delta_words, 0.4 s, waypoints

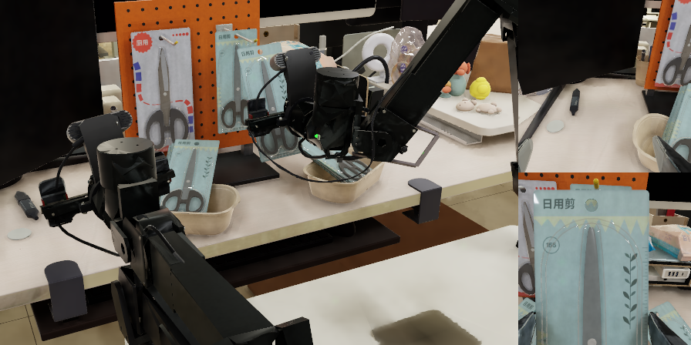R 24 323 1034, -45 -1 89, 89 -4 45, 79. L -221 362 819, -45 7 89, 88 -9 46, 89. Camera 517, 0 40 92, 100 0 0

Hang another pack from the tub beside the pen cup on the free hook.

R left 2 up 16 away 2 tipaway 2 cw 3 tipleft 2 close 11 L right 0
